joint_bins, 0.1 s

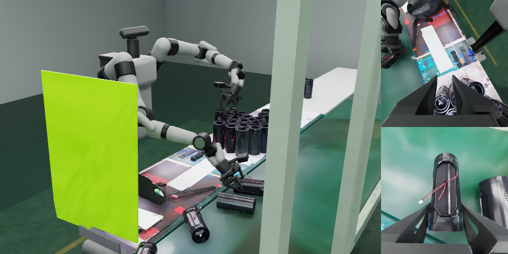R joints -29 8 -18 -62 18 38 -8, 659 -120 38, 66 24 -71, 34 -94 -1, 63. L joints -51 68 -46 -109 21 -6 -80, 408 151 248, -19 -55 -82, -90 43 -8, 32. Camera 1313 -1445 828, -53 77 -34, 82 57 0

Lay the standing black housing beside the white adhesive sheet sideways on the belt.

128 128 128 127 128 128 128 63 119 138 108 113 113 149 138 92
